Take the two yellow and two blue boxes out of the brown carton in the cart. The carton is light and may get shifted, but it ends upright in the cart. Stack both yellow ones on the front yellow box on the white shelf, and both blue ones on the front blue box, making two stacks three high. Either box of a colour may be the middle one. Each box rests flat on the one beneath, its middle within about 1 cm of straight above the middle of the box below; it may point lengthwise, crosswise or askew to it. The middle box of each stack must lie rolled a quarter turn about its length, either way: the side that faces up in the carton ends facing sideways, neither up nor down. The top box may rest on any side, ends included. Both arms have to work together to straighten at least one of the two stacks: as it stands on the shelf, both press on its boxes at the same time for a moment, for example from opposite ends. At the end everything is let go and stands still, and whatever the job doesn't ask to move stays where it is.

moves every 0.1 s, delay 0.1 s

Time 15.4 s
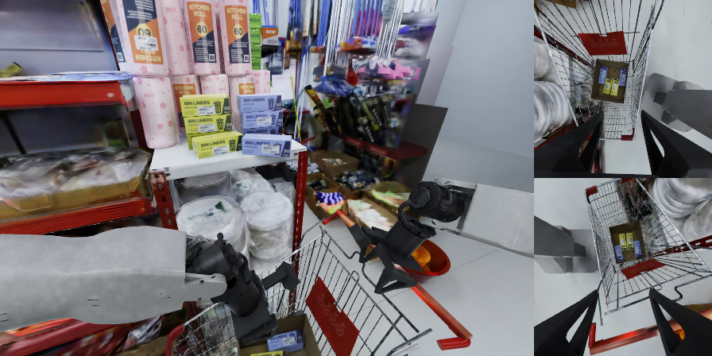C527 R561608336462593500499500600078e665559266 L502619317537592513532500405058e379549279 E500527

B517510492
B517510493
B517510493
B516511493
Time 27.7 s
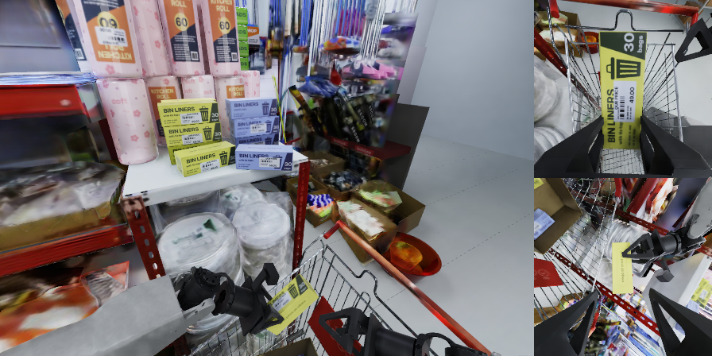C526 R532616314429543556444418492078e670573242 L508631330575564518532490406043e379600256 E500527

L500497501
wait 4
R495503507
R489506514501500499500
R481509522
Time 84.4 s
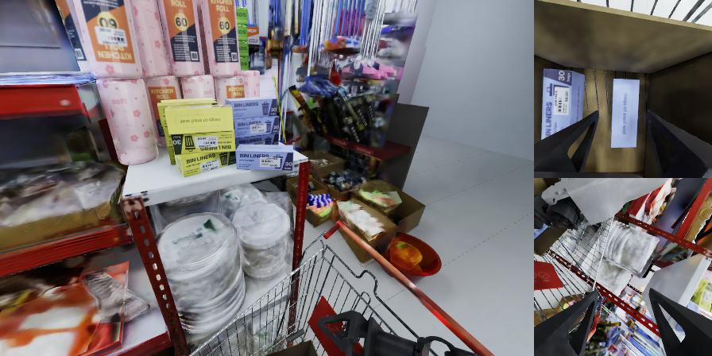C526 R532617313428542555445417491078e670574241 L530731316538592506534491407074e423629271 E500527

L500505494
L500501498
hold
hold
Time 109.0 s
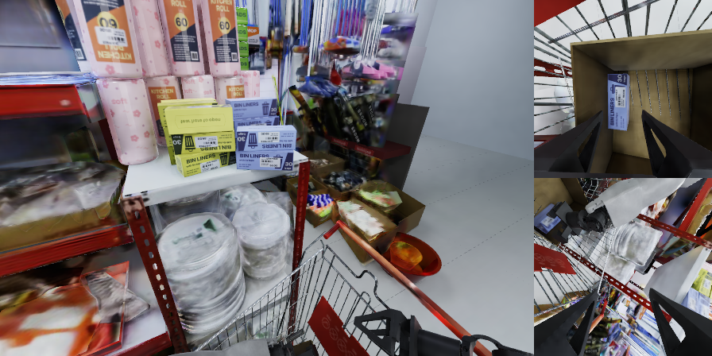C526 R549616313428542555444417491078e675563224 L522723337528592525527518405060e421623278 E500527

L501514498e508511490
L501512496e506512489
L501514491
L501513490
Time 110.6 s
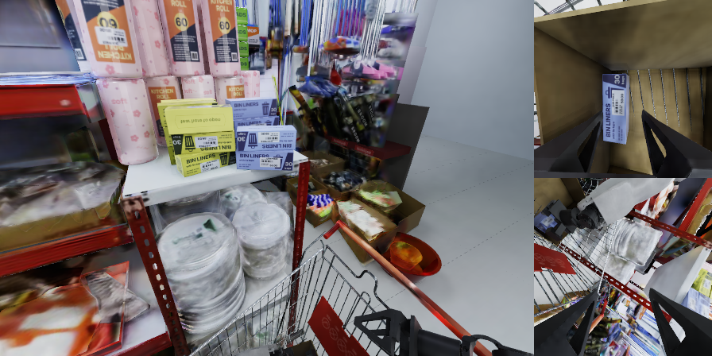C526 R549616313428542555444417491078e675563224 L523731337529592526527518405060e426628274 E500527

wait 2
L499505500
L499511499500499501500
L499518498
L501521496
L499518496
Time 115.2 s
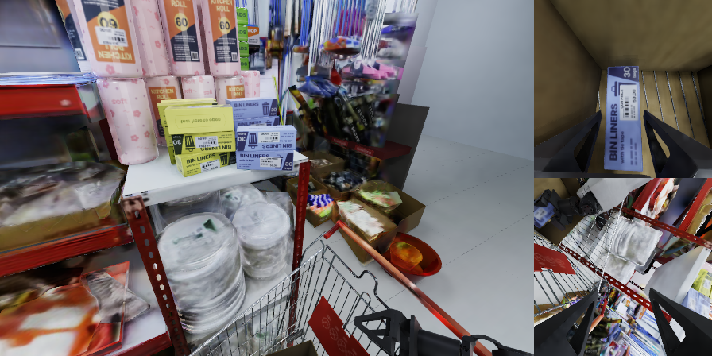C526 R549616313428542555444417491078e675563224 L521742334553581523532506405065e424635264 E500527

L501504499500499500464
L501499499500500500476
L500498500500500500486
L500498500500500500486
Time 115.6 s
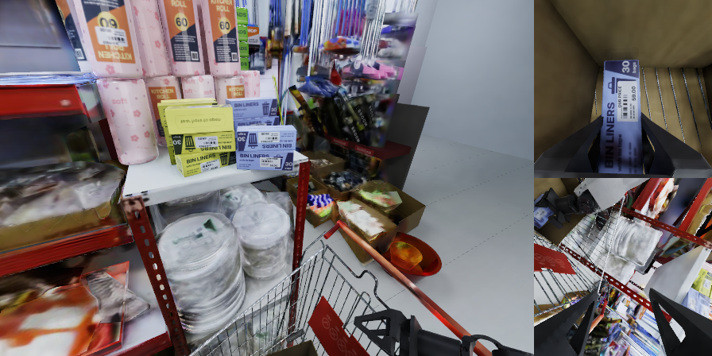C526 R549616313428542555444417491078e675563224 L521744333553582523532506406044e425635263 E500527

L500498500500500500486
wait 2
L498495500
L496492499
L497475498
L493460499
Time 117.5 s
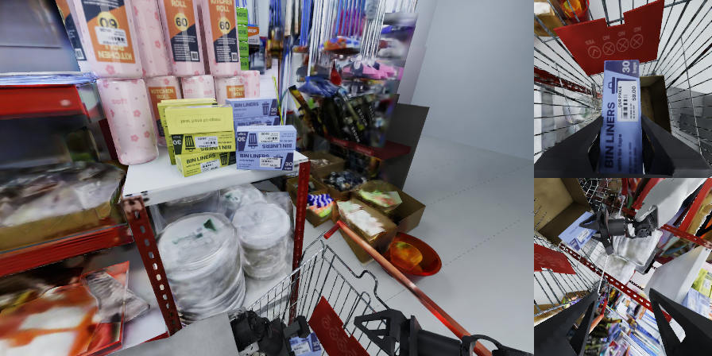C526 R549616313428542555444417491078e675563224 L519676331557581515520504402044e396613267 E500527

L492436510501506500490
L492434512502506499490
L492434513502506499490
L491434512502506499490
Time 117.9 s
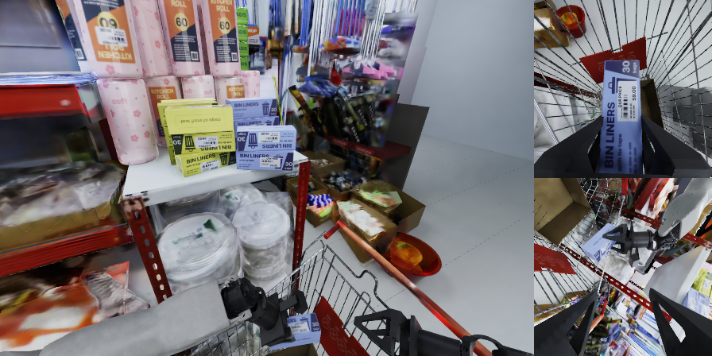C526 R549616313428542555444417491078e675563224 L516650333559580508510503401044e391601272 E500527

L491435511502506499490
L492434511502506499490
L492434511502506499490
L493433511502506499490
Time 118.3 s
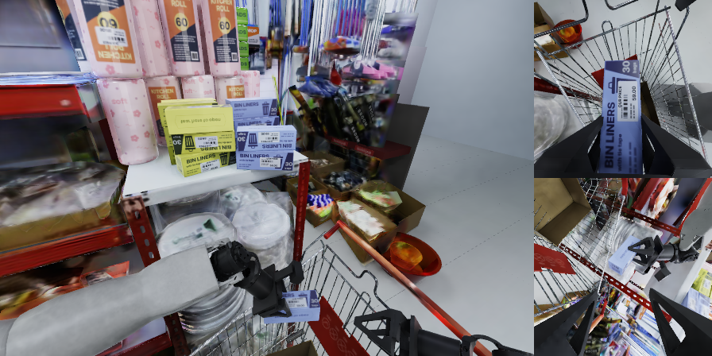C526 R549616313428542555444417491078e675563224 L513626335561579503500503400044e388590277 E500527

L493433510502506499490
L492434510502505499490
L492434510501505499490e496460512
L492434510501505499490e497459512
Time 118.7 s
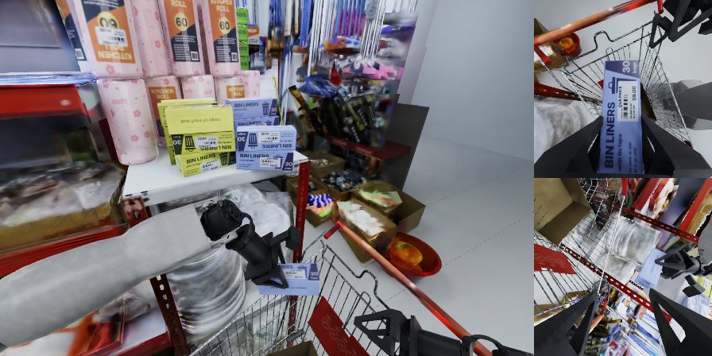C526 R549616313428542555444417491078e675563224 L511606336562579498492503400044e386579281 E500527

L492431512502504499490
L492428512503503499490
L493429511503502498490
L494434509501502498490
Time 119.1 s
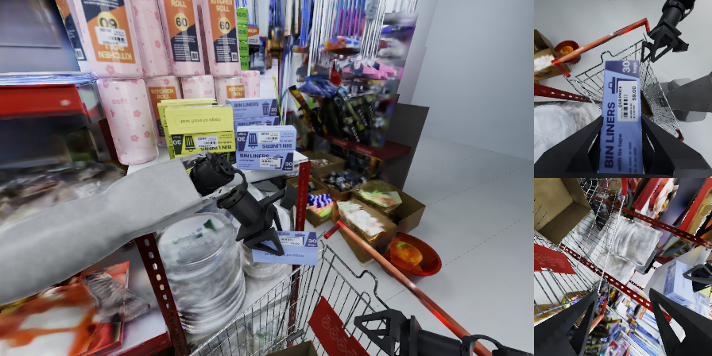C526 R549616313428542555444417491078e675563224 L508582338562578494486504401044e386566285 E500527

L495435509
L496434510502500499490
L498432508503499498490e505461507
L497432508502498498490e504460505
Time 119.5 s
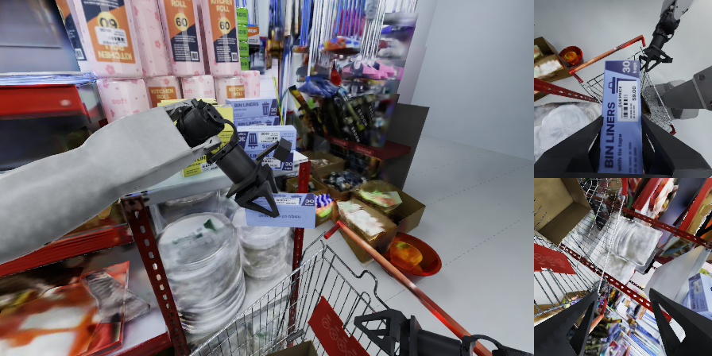C526 R549616313428542555444417491078e675563224 L506559341563577493485504401044e387555288 E500527

L496431509502496498490
L497430509503494498490
L498432506502493498490
L499433507502491498490
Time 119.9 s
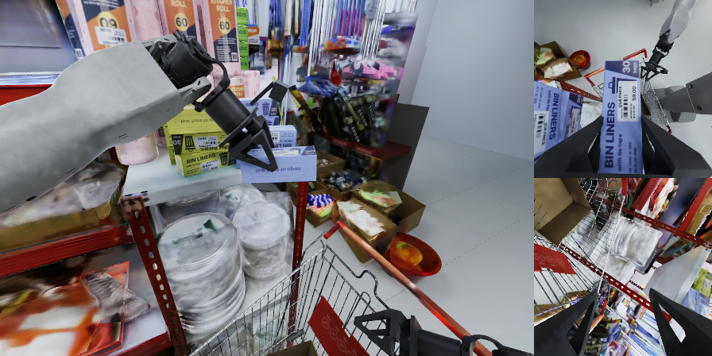C526 R549616313428542555444417491078e675563224 L504535344565576498491505401044e389542289 E500527

L498435512501489499490e503438490
L496434516501488501490e502418479
L493452520499488503490e503421477
L492461521499488504490e505427478
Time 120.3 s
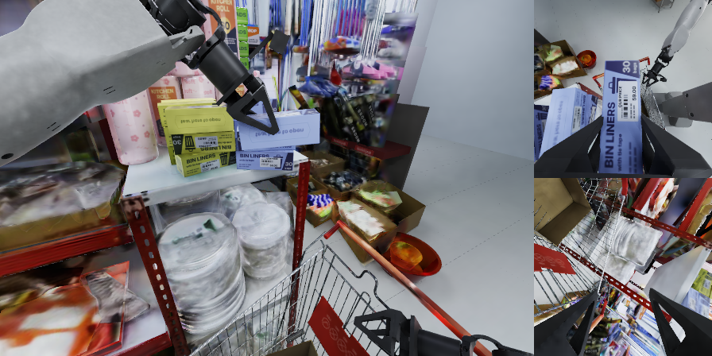C526 R549616313428542555444417491078e675563224 L504521346565576503499504400044e391529288 E500527

L492468521499489505490e506436481
L492474520499490505490e507445483
L492479518499491505490e508455487
L494483515500493504490e507466490
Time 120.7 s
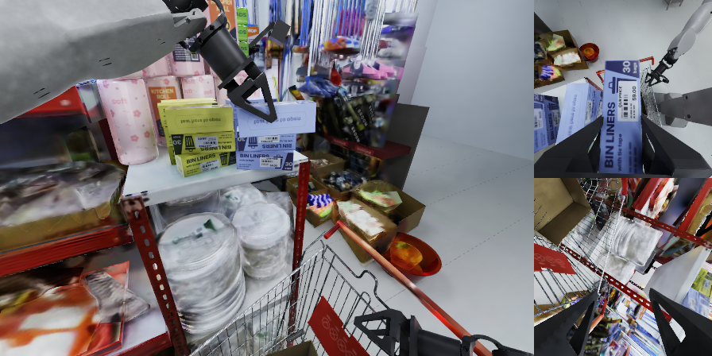C526 R549616313428542555444417491078e675563224 L502517352561579506509501400044e392515285 E500527

L496486511500495503490e506477494
L499490506500497502490
L500495505
L500495503
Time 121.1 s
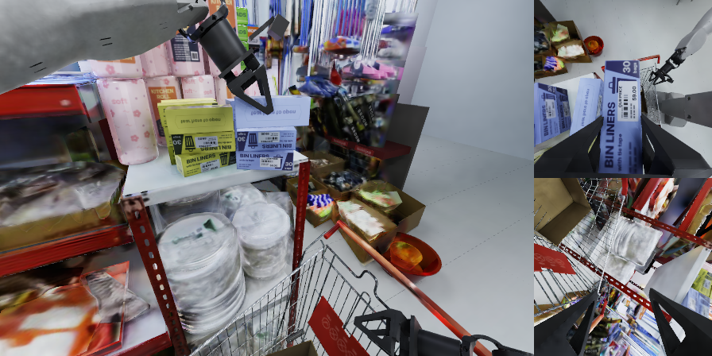C526 R549616313428542555444417491078e675563224 L501515356557581509514501401044e394508283 E500527

L499496502
L499495501
L500495500
L500495500
L500495500
L500495500
L500495500
L500496500
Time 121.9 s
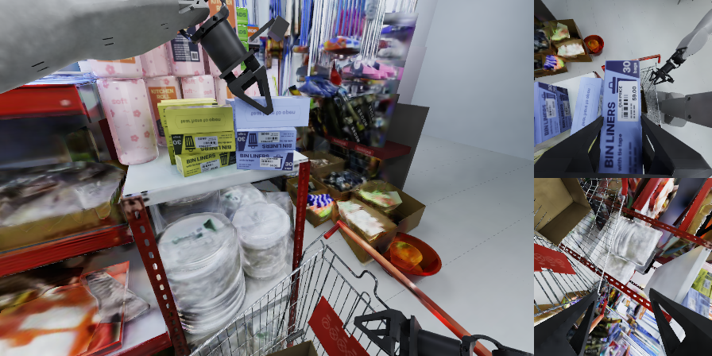C526 R549616313428542555444417491078e675563224 L501515356557582509514501401044e394508283 E500527

L500498500
hold
hold
L501500509
L501500518499502500490
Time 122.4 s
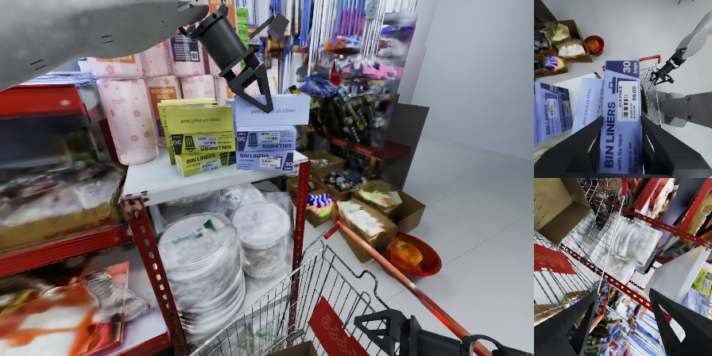C526 R549616313428542555444417491078e675563224 L501514357558581509514501401043e395507283 E500527

L501502530499503501490
L501505536499503501490
L502505530
L499507529e516511518
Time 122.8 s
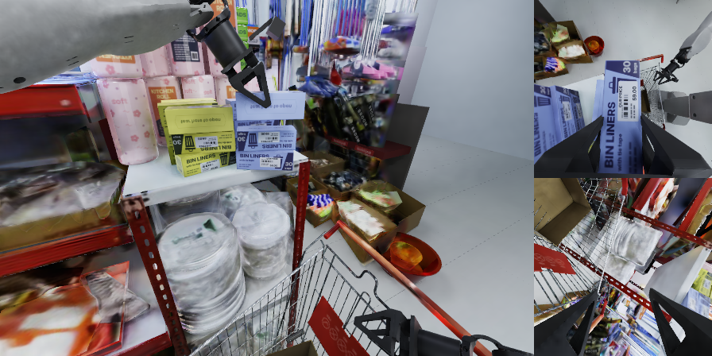C526 R549616313428542555444417491078e675563224 L500514368557582507512501401043e401506288 E500527

L495510532e515514519
L492514524
L491519511
L496514499
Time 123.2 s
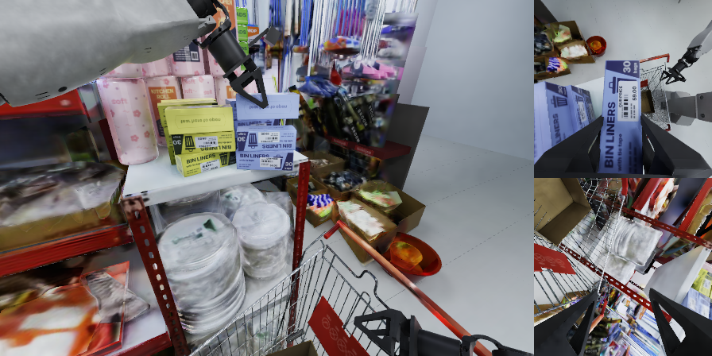C526 R549616313428542555444417491078e675563224 L499519377557582506511500401043e405510293 E500527

L497507499
L499503500500500500522
L500502500500500500522e499506503
L500501500500501500516e499505502
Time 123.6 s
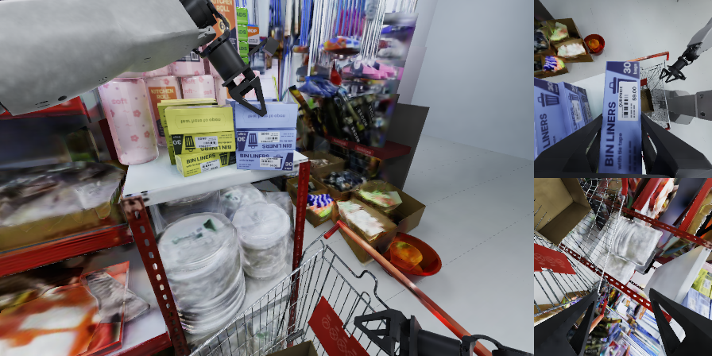C526 R549616313428542555444417491078e675563224 L499519376558582507510501401061e404511293 E500527

L499504501
L497508502
L499506501
L499502500
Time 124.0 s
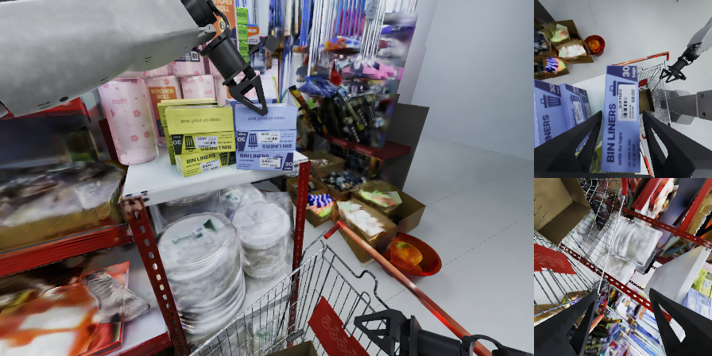C526 R549616313428542555444417491078e675563224 L498519376557582506510500401062e404512293 E500527

hold
hold
L500491500
L501482500
L503466500
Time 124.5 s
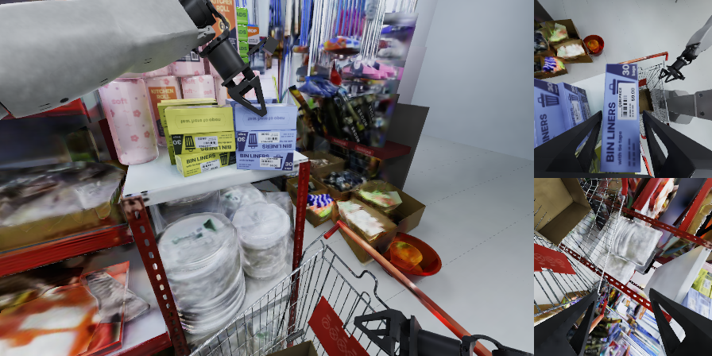C526 R549616313428542555444417491078e675563224 L498519376558582505510499401062e405511293 E500527

L506453498
L509458482505500498500
L508472470508500497500
L503484461506501496500
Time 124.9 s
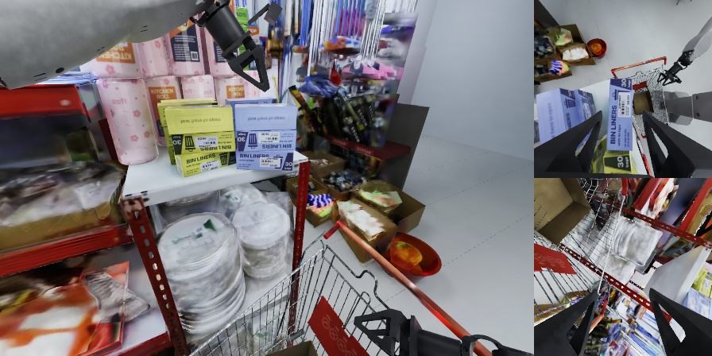C526 R549616313428542555444417491078e675563224 L501505373559580508509503400062e406506292 E500527

L496492466506499497500
L498494465506499496500
L502495462505500496500
L500498474504500498500
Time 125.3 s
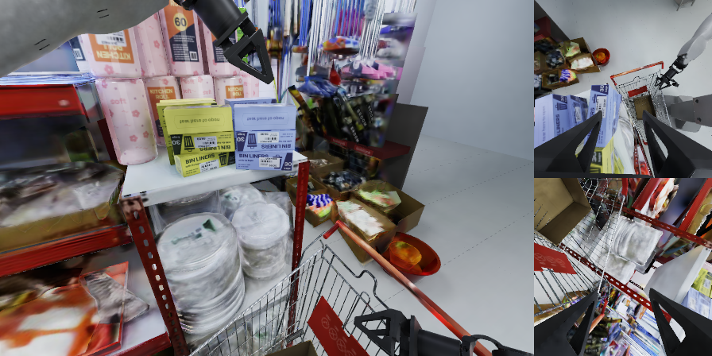C526 R549616313428542555444417491078e675563224 L501501358563576516510512401062e396509285 E500527

L499499480503500498500e485494483
L500499483503499498500e487491482
L500494479504500499500
L501486480505501498500
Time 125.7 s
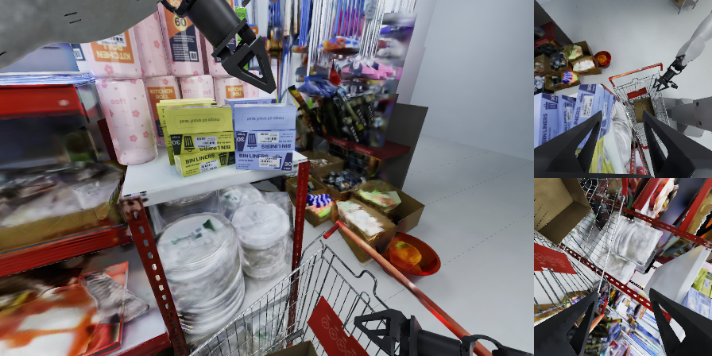C526 R549616313428542555444417491078e675563224 L502503351565574519512515402062e390510280 E500527

L501492486503500499500
L500498491501500499500e494490488
L500499492e495488487
L500493491503500500500
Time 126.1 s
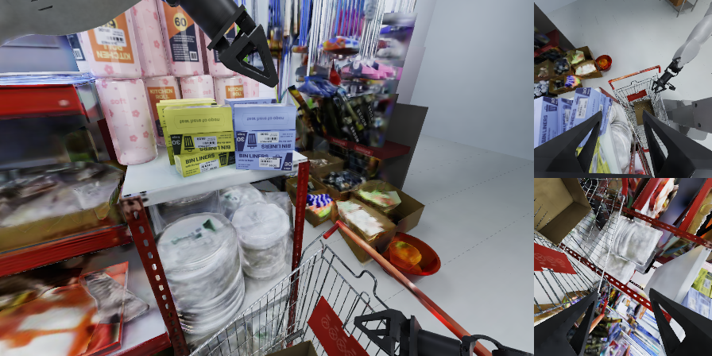C526 R549616313428542555444417491078e675563224 L502503346566572519511516402062e387509276 E500527

L501487489504500499500
L501493490
L500498494
L500498497e498494494
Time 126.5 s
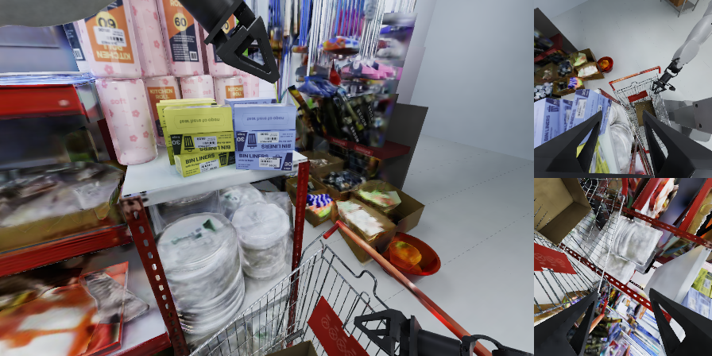C526 R549616313428542555444417491078e675563224 L503499343567570522511520403062e386507274 E500527

Le499494495
L500497499
L501495498
L501496499
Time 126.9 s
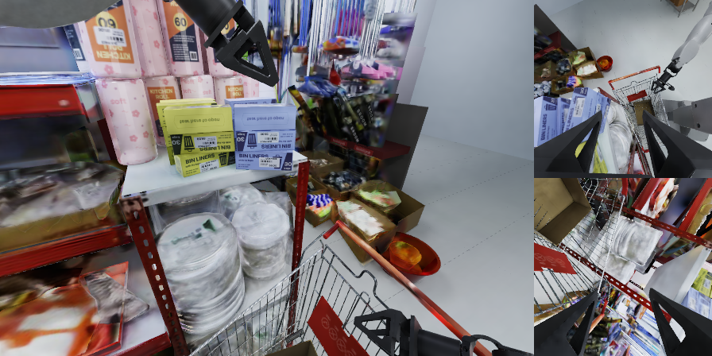C526 R549616313428542555444417491078e675563224 L502500343567571522512519402062e386506273 E500527

L501498499
hold
hold
hold
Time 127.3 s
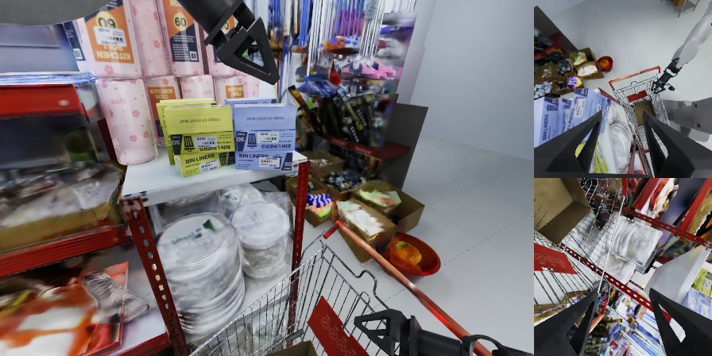C526 R549616313428542555444417491078e675563224 L503500342567571522512519403062e386506273 E500527

hold
hold
hold
hold
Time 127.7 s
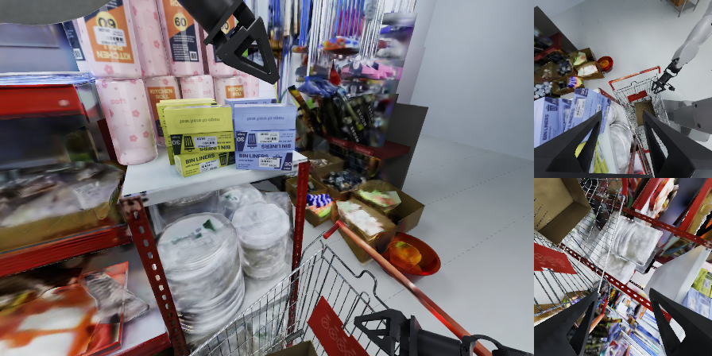C526 R549616313428542555444417491078e675563224 L503500342567571522512519403062e386506273 E500527

hold
hold
hold
hold
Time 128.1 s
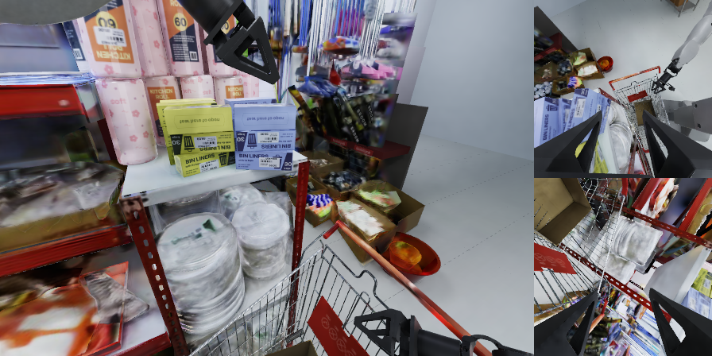C526 R549616313428542555444417491078e675563224 L503500342567571522512520403062e386506273 E500527

hold
hold
hold
hold
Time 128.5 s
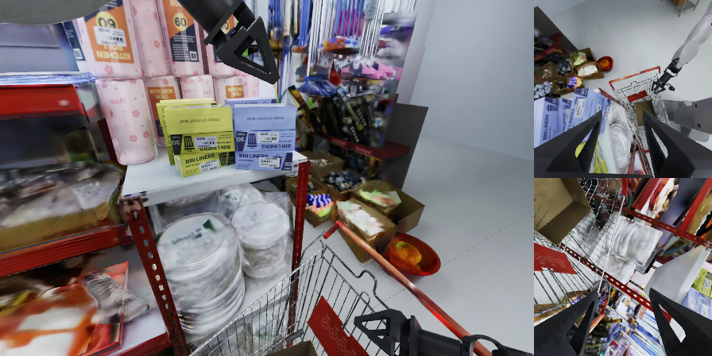C526 R549616313428542555444417491078e675563224 L503500342567571522512520403062e386506273 E500527

done
